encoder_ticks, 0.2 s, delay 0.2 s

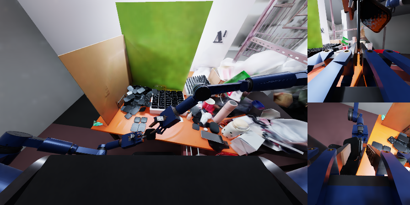R joints -3 47 -110 116 34 -37, 252 12 202, -13 66 -74, 98 20 0, 37. L joints 67 63 -85 -39 -61 9, 254 35 122, 19 -96 23, -98 -19 0, 3. Torso joints 18. Base. Camera 21 -1 682, 68 1 -73, 1 -100 0
2017,2583,801,3365,2437,1623,37,2814,2763,1083,1601,1352,2153,3,18,0,0,2048

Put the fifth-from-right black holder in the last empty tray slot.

2012,2588,804,3357,2434,1627,34,2814,2763,1083,1601,1352,2153,0,18,0,0,2048
